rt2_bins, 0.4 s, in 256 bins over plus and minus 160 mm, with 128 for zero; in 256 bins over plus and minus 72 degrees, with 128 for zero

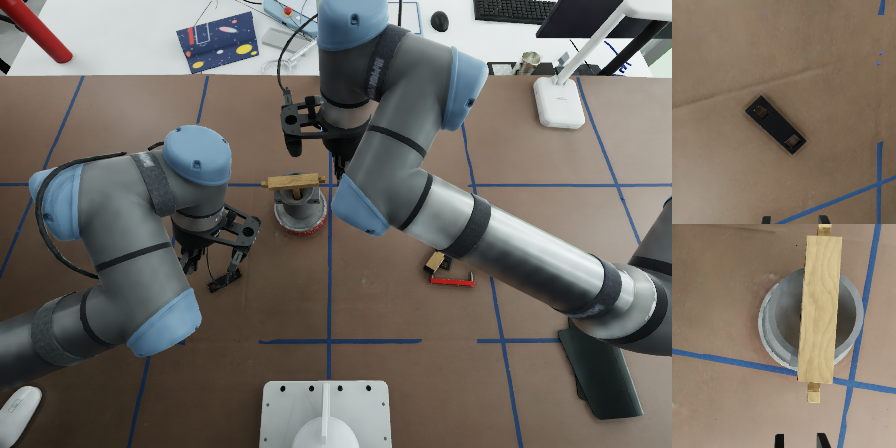R 523 -32 181, -6 2 -100, 99 15 -5, 26. L 369 269 121, -21 39 -90, -94 18 30, 36. Camera 227 -15 696, 35 -1 -94, -1 -100 1

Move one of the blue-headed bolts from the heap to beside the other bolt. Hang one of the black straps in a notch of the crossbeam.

0 102 44 101 130 127 147 178 120 117 105 154 102 174 151
